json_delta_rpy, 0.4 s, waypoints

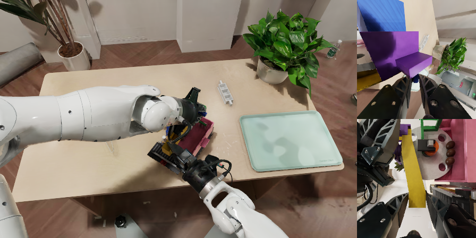R 389 28 154, 77 64 1, 1 0 -100, 33. L 488 -81 201, 40 -62 -68, 58 -40 71, 12. Camera 83 16 816, 53 -2 -85, -5 -100 0

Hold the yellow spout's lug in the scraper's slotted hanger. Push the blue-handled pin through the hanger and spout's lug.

{"right": {"position": {"x": 0.1, "y": -0.1, "z": -0.1}, "rotation": {"roll": 0.0, "pitch": 0.0, "yaw": 0.1}, "grip": 0.00}, "left": {"position": {"x": 2.9, "y": 3.5, "z": 1.0}, "rotation": {"roll": -0.2, "pitch": 0.0, "yaw": -0.2}, "grip": 0.00}}
